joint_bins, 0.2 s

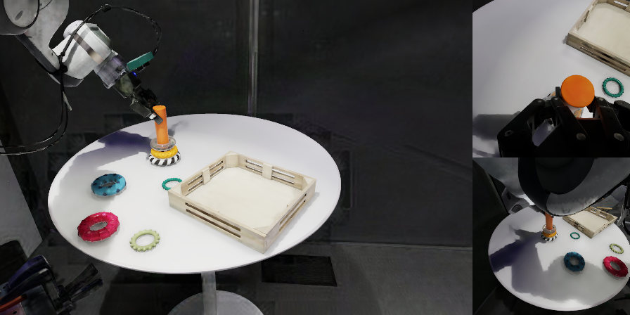R joints 27 49 18 -76 -59 111 -63, 662 353 154, 42 -49 -76, -75 -66 1, 40. Camera 179 -485 531, 61 62 -49, 71 -70 0

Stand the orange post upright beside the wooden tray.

128 128 128 128 128 128 128 23
